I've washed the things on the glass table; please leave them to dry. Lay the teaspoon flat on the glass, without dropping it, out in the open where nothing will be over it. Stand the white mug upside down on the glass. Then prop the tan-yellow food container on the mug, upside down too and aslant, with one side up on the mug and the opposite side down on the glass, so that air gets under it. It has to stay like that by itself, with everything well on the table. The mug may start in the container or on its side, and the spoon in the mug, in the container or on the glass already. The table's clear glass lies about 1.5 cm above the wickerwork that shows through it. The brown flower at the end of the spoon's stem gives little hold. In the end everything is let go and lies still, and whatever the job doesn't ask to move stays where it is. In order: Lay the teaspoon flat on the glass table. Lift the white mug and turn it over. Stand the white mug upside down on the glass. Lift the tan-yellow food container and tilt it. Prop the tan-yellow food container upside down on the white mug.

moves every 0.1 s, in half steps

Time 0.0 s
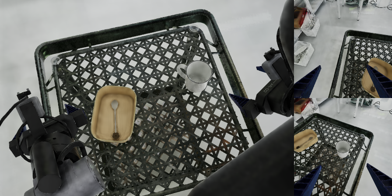C566 R559684343446560559572497569103e639620256 L438684321461557572588500547104e500650216

L516516498496504499487
L530530499489510498487
L553554497483516493470e466492479
L567566497480520494476e455490477
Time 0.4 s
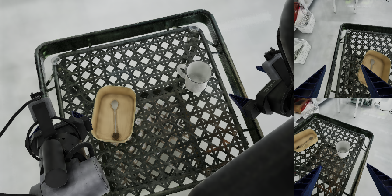C566 R559684343446560559572497569103e639620256 L445692320468564570592501540075e497650214

L582578497476526493460
L589584497472528491470
L586584498474526492462
L586582498474526492476e465498520
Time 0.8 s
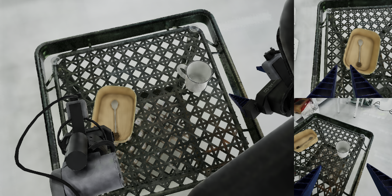C566 R559684343446560559572497569103e639620256 L463709319485577561597502522025e493649215

L574572497476524493488e459496521
L560562497479522495500
L549546499486514495500
L537534499491510496500
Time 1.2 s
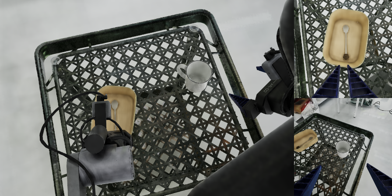C566 R559684343446560559572497569103e639620256 L475721318495585552600500510018e488649220

L520518499494506498500e484498509
L507506500e483496503
hold
hold
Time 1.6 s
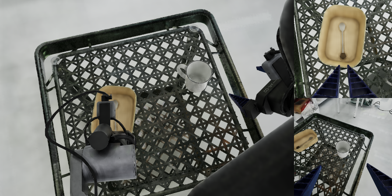C566 R559684343446560559572497569103e639620256 L476722318496586551600500508018e487649222

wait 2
L498516513
L495532525497500501500
L498548535
L496556538497500501500
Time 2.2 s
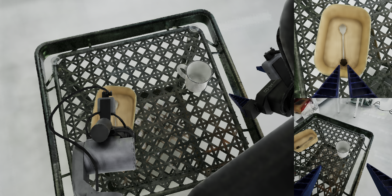C566 R559684343446560559572497569103e639620256 L475729324496587550600500508018e486649228

L498548528e480494544
L499534519e477492530
L496522509
L500516507
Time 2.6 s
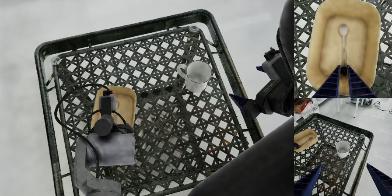C566 R559684343446560559572497569103e639620256 L475736327496587549600500508018e483648234

L502512508
L503512507
L502506504e486494507
L503502502e486494503
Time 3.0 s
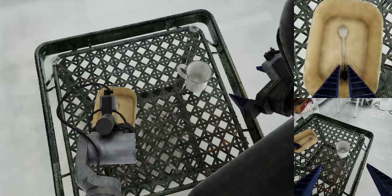C566 R559684343446560559572497569103e639620256 L475738328496587549600500508018e483648236

hold
hold
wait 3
L502502501
hold
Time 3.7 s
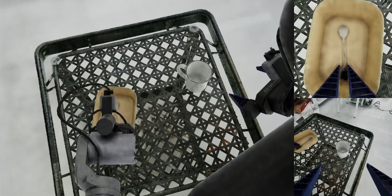C566 R559684343446560559572497569103e639620256 L475738328496587549600500508018e482648236

hold
hold
hold
hold
L500502500
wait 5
L500502500
hold
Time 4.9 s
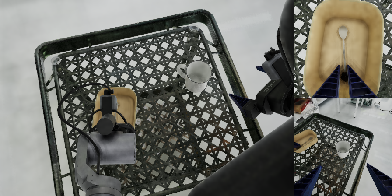C566 R559684343446560559572497569103e639620256 L475738329496587549600500508018e482648236

hold
hold
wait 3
L498500499500500500482
L498500499500500500482
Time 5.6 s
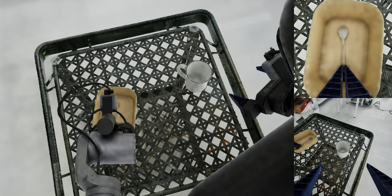C566 R559684343446560559572497569103e639620256 L475738329496587549600500508007e482648236

L501500498500500500493
L501500498500500500493
L501500498500500500493
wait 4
R492520512498498499500 L498478499
R484540520497494498500 L498454499
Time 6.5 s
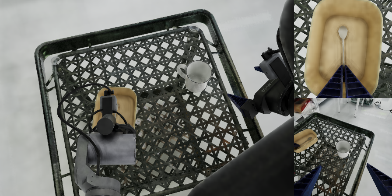C566 R557687345445560558571497570103e638623260 L475736327496588548600500508007e481648235

R474568535493490496500 L506426506
R469586546490488493500 L512410508502504501493
R468586551492488494500 L552432494502520501493e484494477
R469580546493488496500 L592460482502532501493e491498474
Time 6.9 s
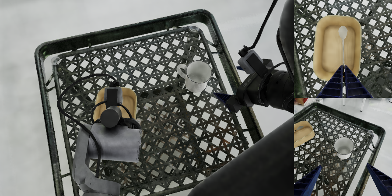C566 R551703353443566550566500575103e637633276 L482723325499588548600501499007e479647230

R475564534494490494500 L621484468498540499493
R482546527496492495500 L624488470500542500493
R491524513 L623492468499542502493
R499508504 L624492466497542501493
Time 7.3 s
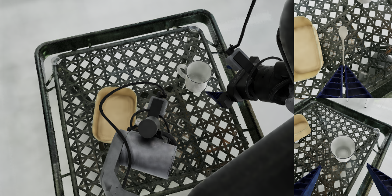C566 R548711358443568545562500578103e634637286 L507722317513589543595501470007e481648227

L625488469498542499493
L622488469500542500493
L601508476500534500493
L581528484500526500493
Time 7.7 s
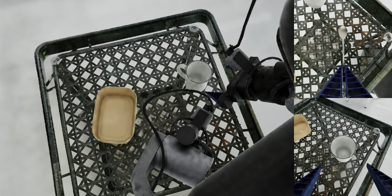C566 R548711358443568545562500578103e634637286 L530723310524590537584500446007e485649229

L539552492500514500493
L513564502
L496556502
L499538504
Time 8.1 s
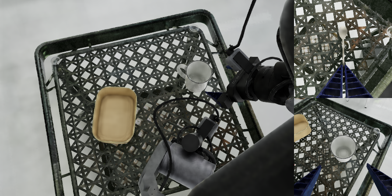C566 R548711358443568545562500578103e634637286 L533734309525590536582500442007e488650230

L500524507e492498519
L500518507e489496519
L497508508
L498502506
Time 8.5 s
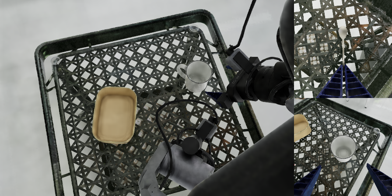C566 R548711358443568545562500578103e634637286 L533737309525590536582500442008e487649232

L500498507
L501498506
L501498506
L501498506
L499498504
L499498504
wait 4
L500500500500500500514
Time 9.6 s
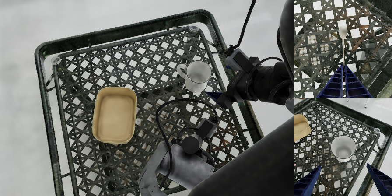C566 R548711358443568545562500578103e634637286 L533737310525590536582500442008e487649233

L500500500500500500511
L500500500500500500508
hold
hold
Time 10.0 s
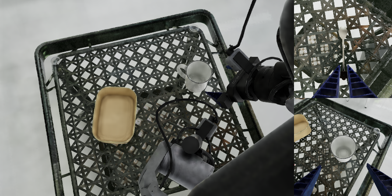C566 R548711358443568545562500578103e634637286 L533737310525590536582500442018e487649232

hold
L496478495
L492458490
L494436491
L497424491
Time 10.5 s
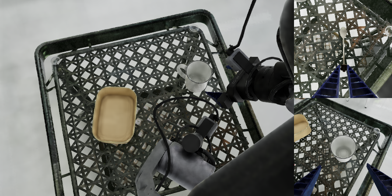C566 R548711358443568545562500578103e634637286 L532728308525590536581501442018e484649230

L501432496
L498448496
L498474496
L498490499
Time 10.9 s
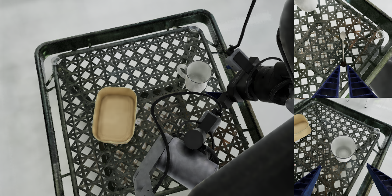C566 R548711358443568545562500578103e634637287 L532719308525590536581500442018e482648229

hold
hold
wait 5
R486516510
R475530519
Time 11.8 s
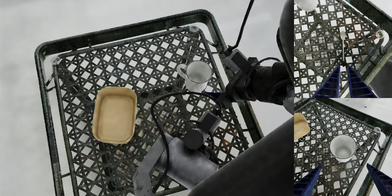C566 R547713359443569545562500578103e632638288 L532719308525590536581500442018e481648229

R458542530501498503500
R452552535
R456548533
R460540526
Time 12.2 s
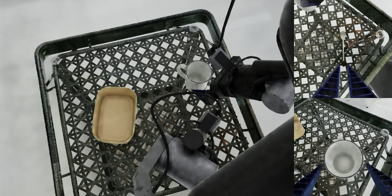C566 R539723365442568545561500579103e624643295 L532719308525590536582500442018e481648229

R471528521
R475522515
R487510508
R492502502
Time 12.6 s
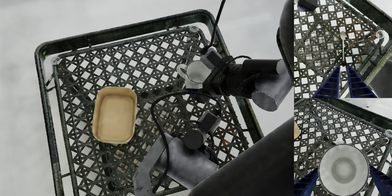C566 R536727367442568545561500579103e619645298 L532719308525590536582500442018e481648229

R496498499
R496498499
R496498499
R497498501
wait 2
R497500501502500501460
R497500501502500501460
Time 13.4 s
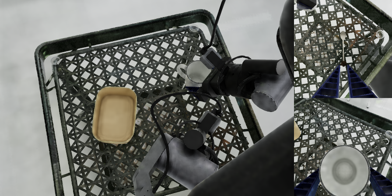C566 R535726368442567545561500579082e619645298 L532719308525590536582500442018e481648229

R500500500500500500470
R502500501500500500488
R502500501500500500487
R502500501500500500487
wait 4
R500478500 L492484512503496495509
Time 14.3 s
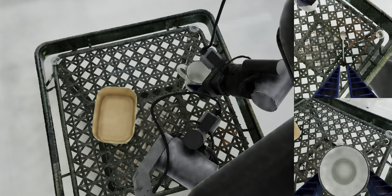C566 R535726367442568545561500579073e620645298 L532719308526590536582500442020e481648229

R500456500 L485466522507492490509
R493426503494502506490 L471438539512486482518
R488412504488502511490 L465420549515484474514
R478418507477502520490 L455406559519480472523
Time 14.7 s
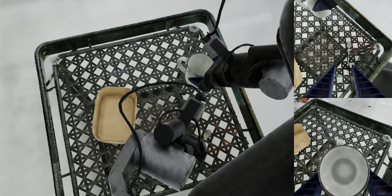C566 R534713366438568539562511578073e625642301 L526705316535582546587491451043e475645226

R473434504466504525490 L453400562520478470517
R473442508463504526490 L453398562520478470525
R471442507465504527490 L450400563519478472517
R474446509465506527490 L451400561519478469525
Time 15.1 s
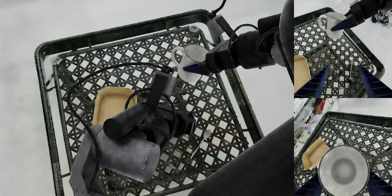C566 R528701366426564523559544568073e629637312 L517685328543565562590476463074e470642223

R474446506463506526490 L449398562519478469517
R476446508463504526490 L447398563520478470524e498500503
R473446508463504526490 L450398563520478470516e506504509
R474448509462506525490 L451402561519476469508
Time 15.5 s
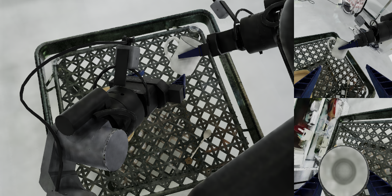C566 R524692367417555510551569552073e628635318 L509666339545548575588462471102e468642224

R474446506462506527490 L452404560517478471500
R472444505461506529490 L459412554516482472500
R472446505459506528490 L461426546514484476500
R472444505462506527490 L472446534511486483500
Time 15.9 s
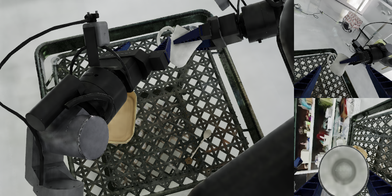C566 R518680367407536498535591524073e622637321 L499647350541529586582447479102e469642227

R471444504462506527490 L479458527508490488500
R472444503459506528490 L490476515504496493500
R472444503459504528490 L496490507
R473446504459504528490
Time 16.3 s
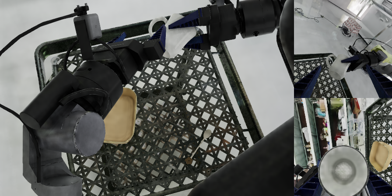C566 R512669367401516494516599494073e615640322 L498643353540525588580444480102e470643229

R471444504459506528490
R472446503462506527490
R473444501462504527490
R473444504461504529490
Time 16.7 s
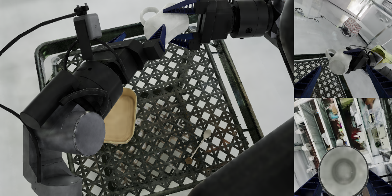C566 R507659368400495496496594466073e608643320 L497643353540525588580444480102e470643229

R473444504461506529490
R477452502464504524490
R482458502471504521490
R486468503480504515490
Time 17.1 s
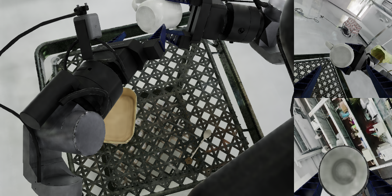C566 R502650368402478502481582445073e603645317 L497643353540525588580444480102e470643229

R487474501484502513490
R494484501491502506490
R498492499
R501496498
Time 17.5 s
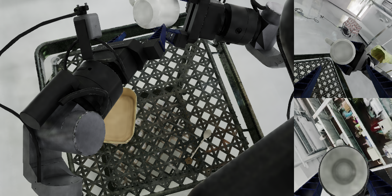C566 R501648368403475505477578441073e602646315 L497642353540525588580444480102e470643230

hold
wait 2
L509506523
L517510543497502501500
L527516557
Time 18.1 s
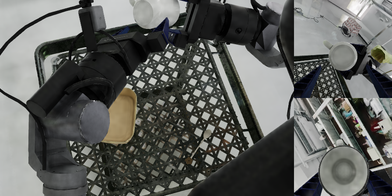C566 R501648368403475505477578441073e602646315 L500644359540525588580444480102e471643235

L528518562
L526518551
L519514537
L509508518500500500460
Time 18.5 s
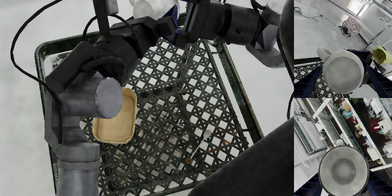C566 R501648368403475505477578441073e602646315 L504646368540526588580444480102e474643243

L504504505500500500460
L500502500500500500471
L503500499500500500487e493496500
L503500499500500500487
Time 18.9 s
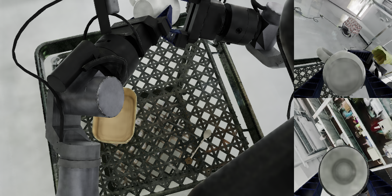C566 R501648368403475505477578441073e602646315 L504647369540526588580444480074e473643244

L501502498500502500487
hold
hold
hold
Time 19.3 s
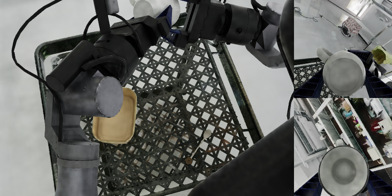C566 R501648368403475505477578441073e602646315 L504647369541525588580443479074e473642244

hold
R500500500500500500519
R500500500500500500519
R500500500500500500515
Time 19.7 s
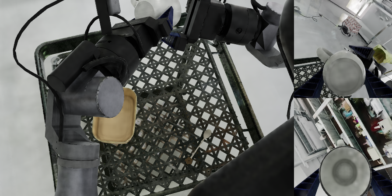C566 R501647368403475505477578441090e602646315 L505647368541526587580444479074e473642244

L496496502
L496496502
L496496502
hold
R517506500
R534510499
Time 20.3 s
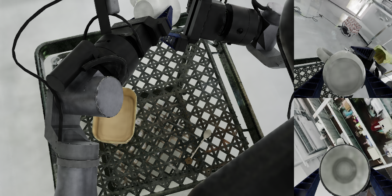C566 R503648367403474504477577441092e603646315 L504647369541526588580444479074e472642244

R560520500500500500509
R578524499500500500509
R579526501499502497508 L504520491496502507490
R572524500 L506540480491504513490e483494489
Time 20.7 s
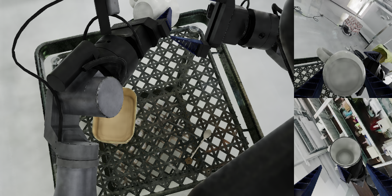C566 R517651367403474504477577441102e609645313 L504649368540529587582446480074e472642243

R556518499 L515570464484510520490e482494483
R543514500 L517588454481512528490
R523508498 L520602446479514531490
R509506501 L520610441476516532490
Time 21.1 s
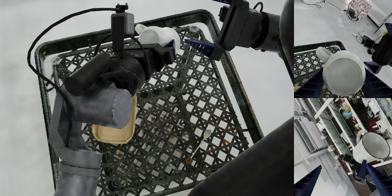C566 R524654367403475505477577441103e612645312 L507668358539548578590461479074e470641240

L521614440475516534490
L520614441476514535490
L520616439475514534490
L523614438476516532490
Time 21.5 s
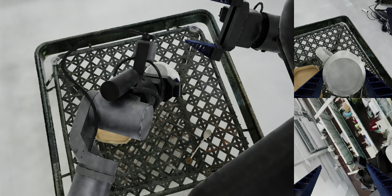C566 R524654367403475505477577441103e612645312 L509691347531570564595481475074e471642240

L521612440476516532490
L520614439475514534490
L520606446478512529490
L520596453480512525490
